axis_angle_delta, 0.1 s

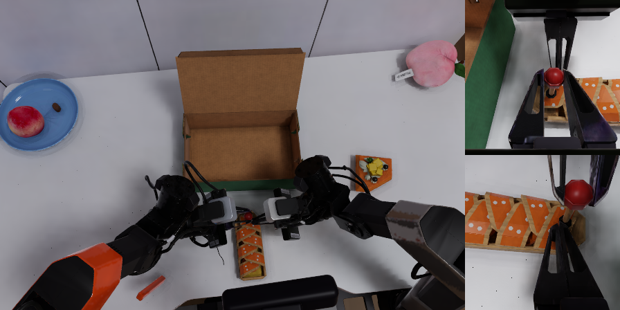R 212 -17 50, -3 83 -56, 100 5 2, 0. L 218 4 88, 6 -88 -47, -100 -5 -3, 17. Camera 74 50 870, 34 -4 -94, -11 -99 0

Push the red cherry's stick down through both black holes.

right position: -0.2 -0.1 -0.4; rotation: -0.69 0.72 0.00 1.5
left position: 0.0 0.0 -0.6; rotation: 0.21 0.68 0.70 0.4; gripper: 0.0
